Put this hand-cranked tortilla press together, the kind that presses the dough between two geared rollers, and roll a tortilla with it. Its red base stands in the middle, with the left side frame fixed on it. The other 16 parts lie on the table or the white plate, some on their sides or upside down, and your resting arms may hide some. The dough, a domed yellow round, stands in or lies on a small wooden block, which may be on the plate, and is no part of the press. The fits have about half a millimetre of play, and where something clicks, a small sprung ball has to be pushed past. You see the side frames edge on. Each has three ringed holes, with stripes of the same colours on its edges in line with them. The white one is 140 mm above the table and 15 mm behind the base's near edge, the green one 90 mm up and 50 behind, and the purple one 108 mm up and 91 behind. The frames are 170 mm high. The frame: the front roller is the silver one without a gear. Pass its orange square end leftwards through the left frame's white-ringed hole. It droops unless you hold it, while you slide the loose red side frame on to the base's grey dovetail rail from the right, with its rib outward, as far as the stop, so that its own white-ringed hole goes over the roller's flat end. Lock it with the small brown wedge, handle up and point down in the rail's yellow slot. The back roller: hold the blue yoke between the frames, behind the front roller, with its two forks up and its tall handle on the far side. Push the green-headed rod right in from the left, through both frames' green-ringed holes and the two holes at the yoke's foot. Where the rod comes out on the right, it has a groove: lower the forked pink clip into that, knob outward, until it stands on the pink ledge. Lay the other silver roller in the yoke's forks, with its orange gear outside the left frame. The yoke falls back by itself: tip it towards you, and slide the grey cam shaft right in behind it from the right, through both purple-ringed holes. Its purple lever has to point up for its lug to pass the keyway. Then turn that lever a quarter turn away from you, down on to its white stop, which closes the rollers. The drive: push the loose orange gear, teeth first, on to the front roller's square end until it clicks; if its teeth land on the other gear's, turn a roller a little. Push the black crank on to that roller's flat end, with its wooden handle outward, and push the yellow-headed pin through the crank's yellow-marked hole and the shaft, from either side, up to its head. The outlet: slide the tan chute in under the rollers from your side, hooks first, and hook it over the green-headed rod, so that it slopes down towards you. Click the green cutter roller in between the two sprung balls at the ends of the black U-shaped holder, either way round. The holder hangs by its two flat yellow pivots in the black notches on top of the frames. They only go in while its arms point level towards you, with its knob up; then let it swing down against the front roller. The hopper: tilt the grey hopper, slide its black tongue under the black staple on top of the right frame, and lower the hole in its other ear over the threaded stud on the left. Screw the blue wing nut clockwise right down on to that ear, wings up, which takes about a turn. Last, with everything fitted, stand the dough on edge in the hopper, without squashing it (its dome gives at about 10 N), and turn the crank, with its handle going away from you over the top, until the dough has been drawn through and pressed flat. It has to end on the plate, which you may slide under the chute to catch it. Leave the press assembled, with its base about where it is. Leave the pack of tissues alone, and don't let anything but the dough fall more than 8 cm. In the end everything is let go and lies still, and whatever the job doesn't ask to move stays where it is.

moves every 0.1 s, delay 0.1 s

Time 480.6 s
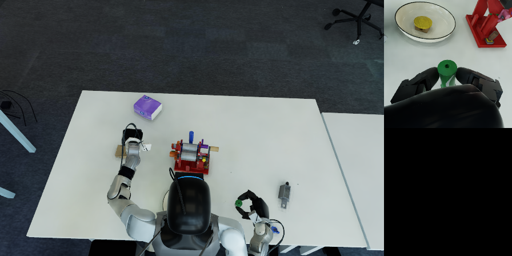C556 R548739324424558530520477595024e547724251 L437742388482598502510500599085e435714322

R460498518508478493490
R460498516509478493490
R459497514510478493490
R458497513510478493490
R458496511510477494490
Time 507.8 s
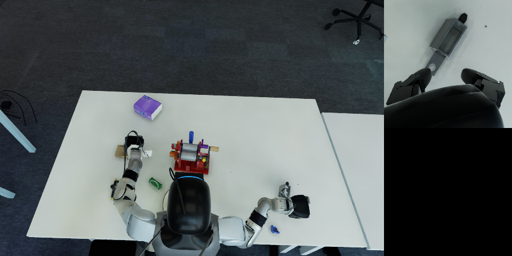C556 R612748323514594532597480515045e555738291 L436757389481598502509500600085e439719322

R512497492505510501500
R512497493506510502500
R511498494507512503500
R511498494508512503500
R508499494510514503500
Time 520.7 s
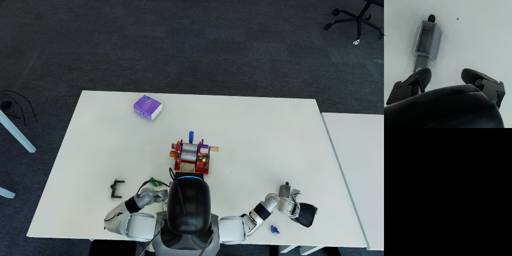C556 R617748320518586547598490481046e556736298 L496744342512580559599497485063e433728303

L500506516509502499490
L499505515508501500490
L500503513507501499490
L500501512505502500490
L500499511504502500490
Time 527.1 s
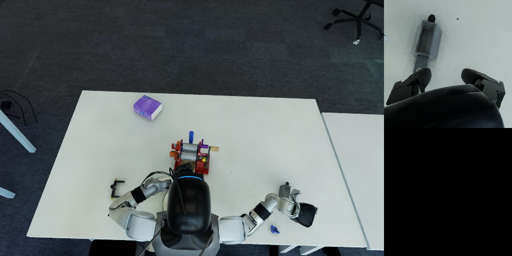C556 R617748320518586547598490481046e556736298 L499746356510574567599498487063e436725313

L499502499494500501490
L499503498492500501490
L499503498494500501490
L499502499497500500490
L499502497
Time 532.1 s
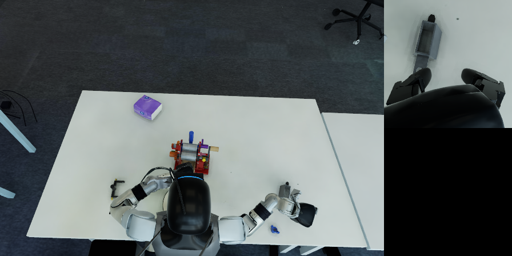C556 R617748320518586547598490481046e556736298 L498748356509581557599497488063e437725314

L499503500502501500490
L500503500502501500527
L500503500501500500527
L500502499501500500522
L501500499501500500514
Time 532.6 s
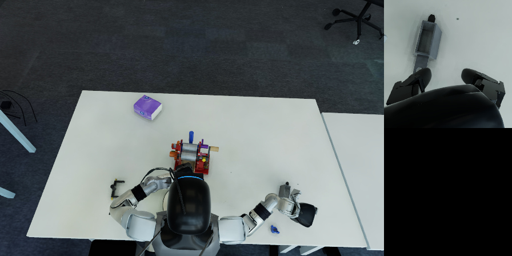C556 R617748320518586547598490481046e556736298 L498749356509581558599497488073e437725314

L501499500501500500509
L502498500501501500507
L502498500501501499506
L502498500502501500505
L502498500
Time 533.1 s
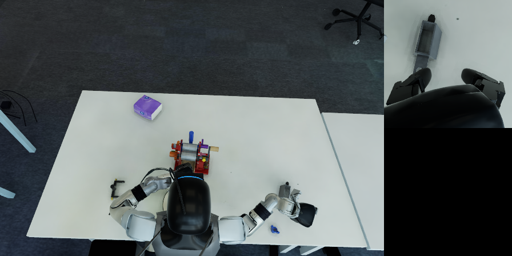C556 R617748320518586547598490481046e556736298 L498749356509581558599498488079e436725314

hold
hold
L501499500
hold
hold
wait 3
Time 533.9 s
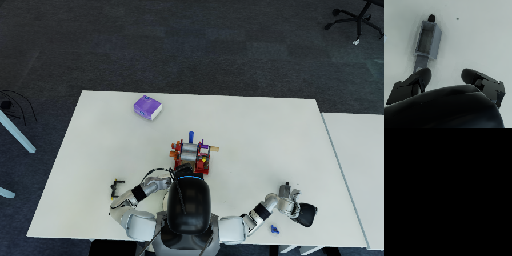C556 R617748320518586547598490481046e556736298 L498749356509581558599498487079e436725313

L500494496
L499489492
L498478484
L498471478
L497476481496493496463
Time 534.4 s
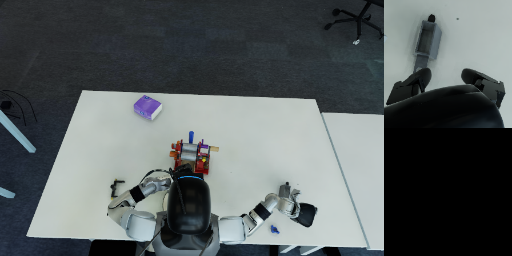C556 R617748320518586547598490481046e556736298 L497742351508580560599499488076e435725312

L497484487493487493463
L494491495492481491473
L490494499492479491488
L486497501492478492500
L483499502492479492500
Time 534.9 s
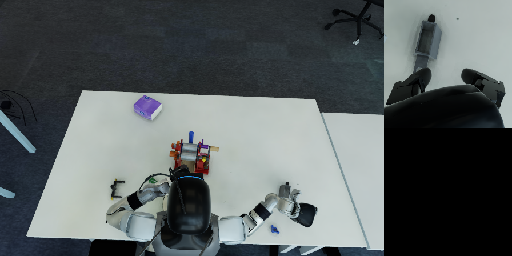C556 R617748320518586547598490481046e556736298 L494739348503585552599489513048e434727307

L480500503493479492500
L478501503493479493500
L475501504493478493500
L473501505494478493500
L470502506494478493500
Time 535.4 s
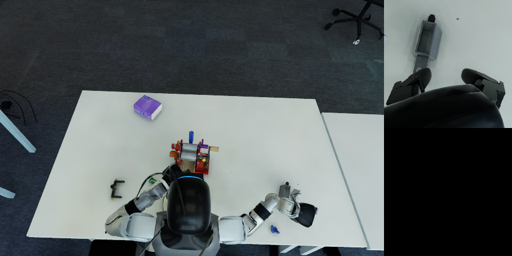C556 R617748320518586547598490481046e556736298 L485740349497591541588482545048e433729299

L469503506494478493500
L468503505494478493500
L467504504494478493500
L466503504494478493500
L465504504494478493500
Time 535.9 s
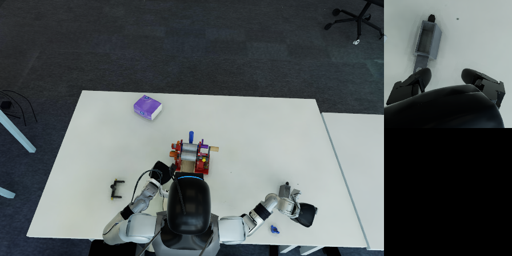C556 R617748320518586547598490481046e556736298 L471741352494594532566480572048e432730292

L463504503494478493500
L462505502494478493500
L462504501494477493500
L462503500494477493500
L462502499494477493500
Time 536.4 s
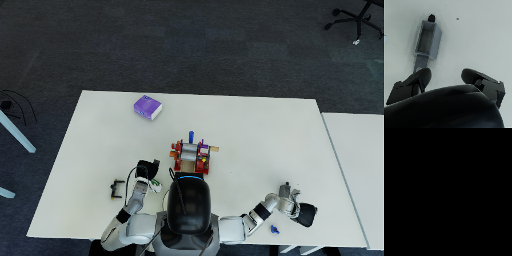C556 R617748320518586547598490481046e556736298 L456742353494597523537481591048e432730288

L461502497494477494500
L462501495495477494500e504503494
L462501494495477493500e504504495
L463499493495477493500
L463498491495477494500
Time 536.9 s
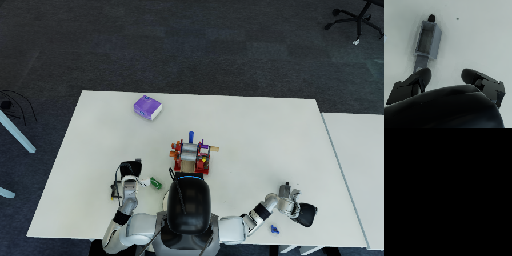C556 R617748320518586547598490481046e556736298 L441742352499599515503485599048e433730286

L465498489496477494500
L466498488496477493500
L466499486497476493500
L466499484497476493500
L468499484498477494500
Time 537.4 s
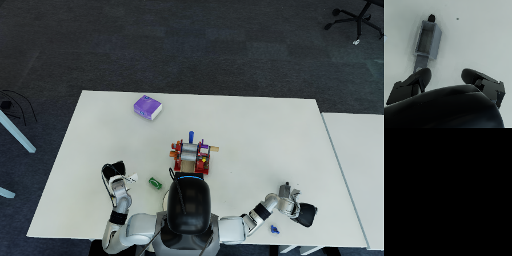C556 R617748320518586547598490481046e556736298 L428741348506599511470491595048e433730285

L471500484499478494500
L479501488499484496500
L483503489499486496500
L484504489499487496500
L484504490500486496500
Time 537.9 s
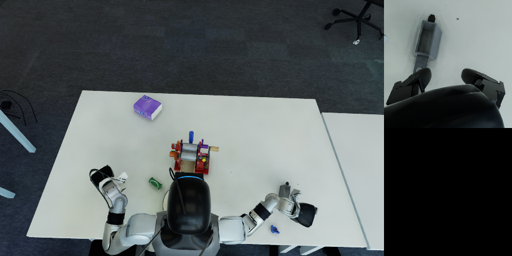C556 R617748320518586547598490481046e556736298 L419741343513598514446496584048e433731285

L487504492499490498500
L491506493499491498500
L493507495500491498500
L493508495500490497500
L493508496500491497500
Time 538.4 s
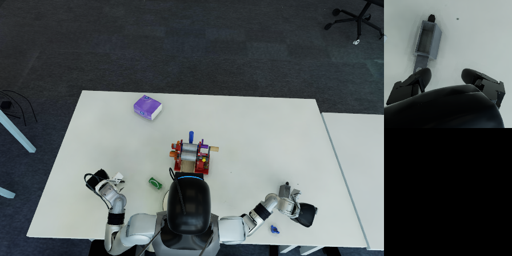C556 R617748320518586547598490481046e556736298 L417743342517597517435498576048e435732285

L494508495500492497500
L495505496500494499500
L496502497499497501500
L496501498
L497501498
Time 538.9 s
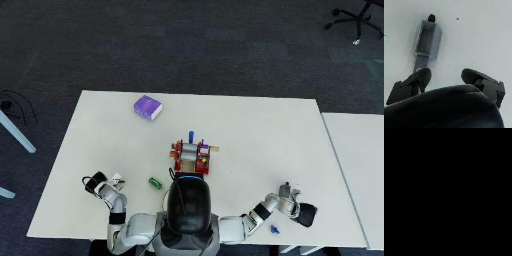C556 R617748320518586547598490481046e556736298 L416745342519596519430500572048e436733285

L497501498
L497500498
L497500498
L498500498
L498501498
L498501498
L498501498
L498501498
L498501498
L498501498
L499501498
hold
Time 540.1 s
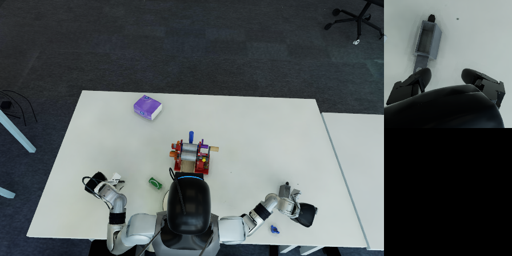C556 R617748320518586547598490481046e556736298 L416745341518597518430500571047e436733285

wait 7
L501507502
L501513503
L502518503
L503515503
L503512503
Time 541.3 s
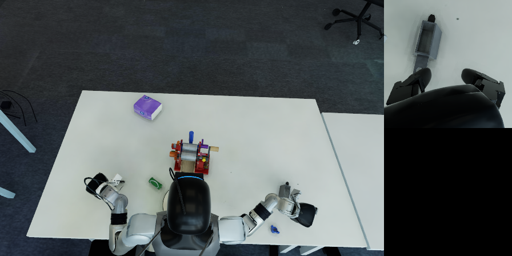C556 R617748320518586547598490481046e556736298 L416749342516597518430499571047e438734285

L503510502
L503510502
L503510502
L503510502
L503510502
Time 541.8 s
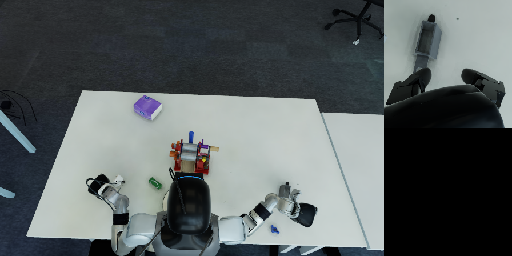C556 R617748320518586547598490481046e556736298 L416753342516597518430499571047e440735285

L503507501
L503504501
L503502501
L503502501
L503502501
L502502501
L502501501
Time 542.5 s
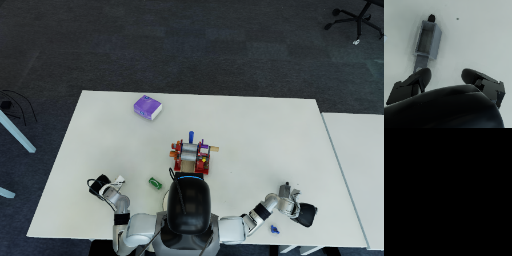C556 R617748320518586547598490481046e556736298 L417755342517597517430499572047e441736285

hold
hold
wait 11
L500500500500500499460
L500500500500500499460
L499500500500500500465
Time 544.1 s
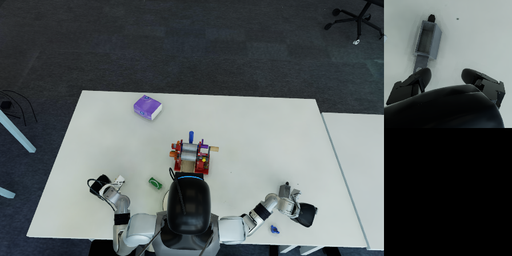C556 R617748320518586547598490481046e556736298 L417755343519597517430501572020e441736285

L498499499500500501482
L498499499500500501487
L498499499500500501487
L498499499500500500487
L498494499
L498489500
L498480499
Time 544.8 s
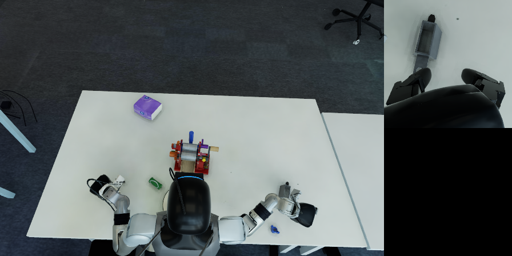C556 R617748320518586547598490481046e556736298 L418754342520597517431502573017e439735285

L498473499
L497467500501498502490
L497466500
L497477499
L497489498
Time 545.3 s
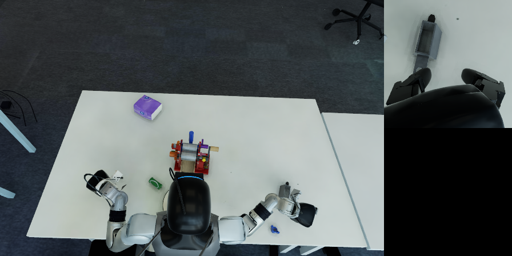C556 R617748320518586547598490481046e556736298 L417742343519597517431501573017e435732287

L498497499
L497498500
L496498500
L497498500
L497498499
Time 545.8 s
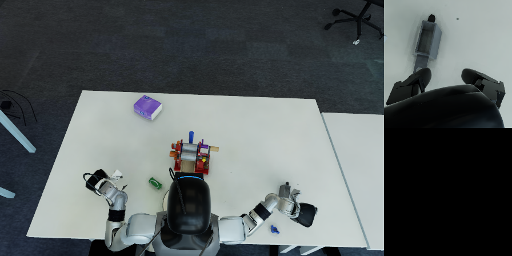C556 R617748320518586547598490481046e556736298 L417741343519597517431501572017e434732288

L497498499
L497498499
L496499499
L496499499
L497499500
L497499500
L497499500
L497499500
L497499500
L497499500
L498499500
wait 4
L504500500504507503490
L508500501508513506490
L514500503511519508490
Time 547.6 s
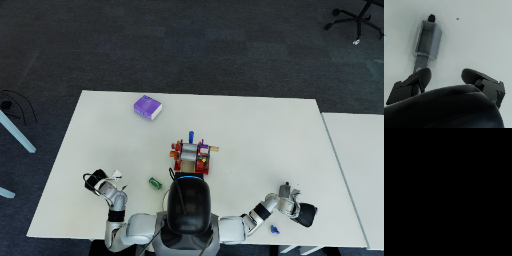C556 R617748320518586547598490481046e556736298 L417741342516597520434496575017e435732285

L516498505512521508490
L517498505512522508490
L517497505512522508490
L518498505511522508490
L519498505511522508490
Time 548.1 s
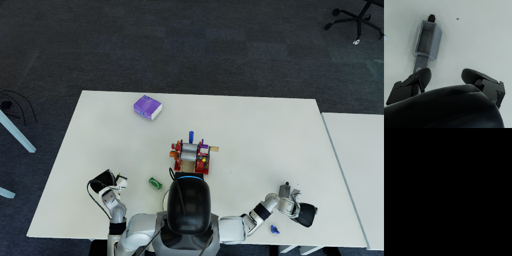C556 R617748320518586547598490481046e556736298 L423742343510594532464473590017e438732274

L520498505511522507490
L520499504510522507490
L520499504510521507490
L519499503509521507490
L519499503509521506490
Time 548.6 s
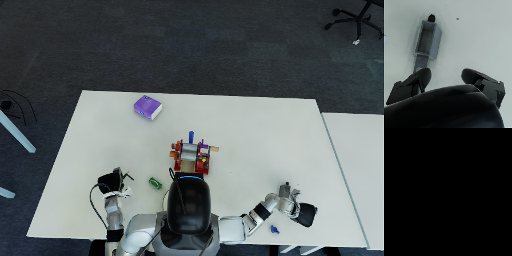C556 R617748320518586547598490481046e556736298 L429741345508591542494459591017e438729269

L520500503508522506490
L520500502508522506490
L521500502507522506490
L521500501507522506490
L520500501507522506490
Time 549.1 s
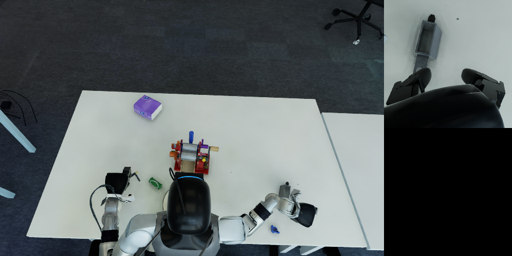C556 R617748320518586547598490481046e556736298 L437740347512586549528450582017e434725269

L519499501506522506490
L519498501505522505490
L520497501505522505490
L521497501505522505490
L521497501504522505490
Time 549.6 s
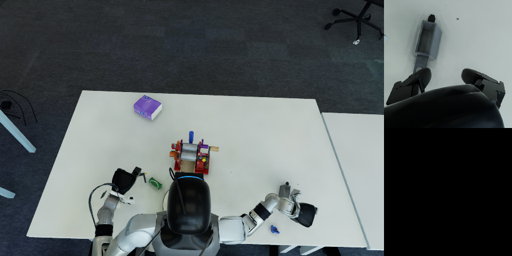C556 R617748320518586547598490481046e556736298 L444739348518584551559449562017e428722273

L522497501504522504490
L522497501503522503490
L523496500502522503490
L523497500501523502490
L523497500501522500490
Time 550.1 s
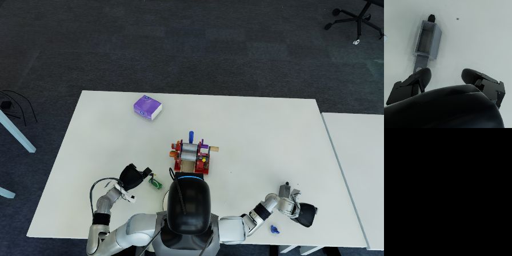C556 R617748320518586547598490481046e556736298 L453737350527583549581453535017e424719282

L516500499499515499490
L513501499499513498490
L512501500499513497490
L512500500499513497490
L509501499499509497490
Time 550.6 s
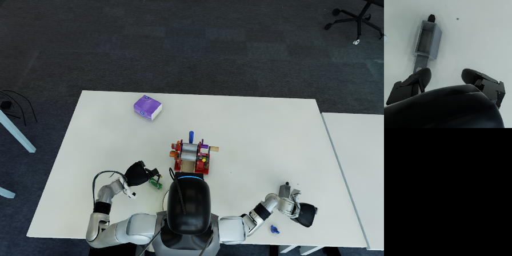C556 R617748320518586547598490481046e556736298 L460738351537583542588454514017e423718290

L507502499499509496490
L506503500499509496490
L505505500499510496490
L505506499499510496490
L504504499499508496490
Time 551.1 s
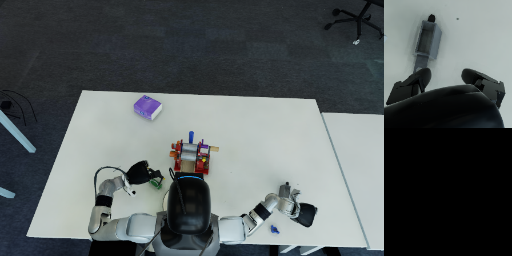C556 R617748320518586547598490481046e556736298 L462740351544583535588453501017e423718296

L503502499499505496490
L502499499499502496490
L502497500499500496490
L503495501500500496490
L503495501500500496490
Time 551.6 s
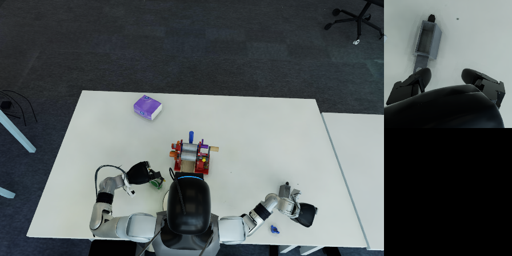C556 R617748320518586547598490481046e556736298 L462742350545583533588453498017e424718298

L503495501500500496490
L502495501500500496490
L502494501500499496490
L502494501500499496490
L503494501501500496490
L503493501501500495490
L503493501501500496490
L502494501501500496490
